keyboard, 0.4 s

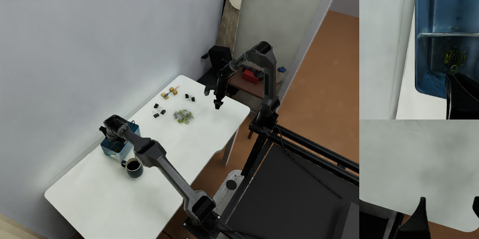R 236 997 955, -2 100 -3, 29 4 96, 69. L -351 999 688, -24 94 23, 87 31 -38, 5. Camera 1120, 0 77 64, 100 0 0

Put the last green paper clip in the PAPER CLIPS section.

L> a1 f26 w1 x5
